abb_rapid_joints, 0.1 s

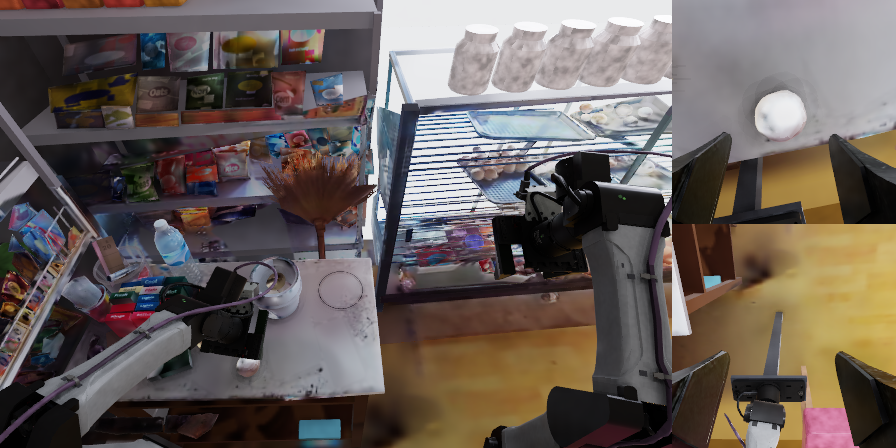R joints -12 86 110 -88 -6 -10, 271 -356 304, 45 1 -89, 0 -100 -1, 87. L joints -22 76 48 -41 1 -11, 233 205 75, 33 -15 -93, -20 -98 8, 81. Camera -106 -11 825, 70 0 -71, -2 -100 -1
T_ROB_R: MoveAbsJ [-11.9,85.7,109.6,-87.9,-5.7,-10.4], vmax, fine, tool0;
T_ROB_R: g_MoveTo 87.0;
T_ROB_L: MoveAbsJ [-22.1,75.7,48.1,-41.2,0.8,-11.4], vmax, fine, tool0;
T_ROB_L: g_MoveTo 80.6;

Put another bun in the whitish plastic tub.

T_ROB_L: MoveAbsJ [-22.5,74.9,47.9,-43.0,1.1,-12.3], vmax, fine, tool0;
T_ROB_L: g_MoveTo 81.1;
